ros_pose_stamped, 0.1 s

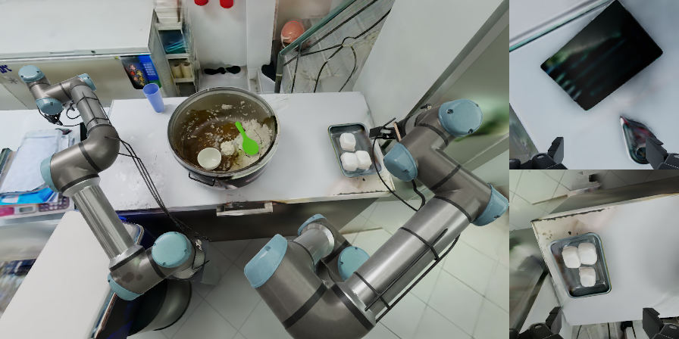R 372 -366 431, 47 -1 -88, 1 100 0, 87. L 610 1026 83, 9 21 -97, -97 25 -4, 88. Camera -141 33 1090, 47 2 -88, 8 -100 2
right_pose: {position: {x: 0.3718, y: -0.3656, z: 0.4311}, orientation: {x: 0.004, y: 0.970, z: -0.004, w: 0.244}}
right_gripper: {position: 0.0873}
left_pose: {position: {x: 0.6098, y: 1.0263, z: 0.0825}, orientation: {x: -0.608, y: 0.785, z: 0.056, w: 0.101}}
left_gripper: {position: 0.0876}

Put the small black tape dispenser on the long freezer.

left_pose: {position: {x: 0.5716, y: 1.0692, z: 0.0702}, orientation: {x: -0.703, y: 0.699, z: 0.093, w: 0.095}}
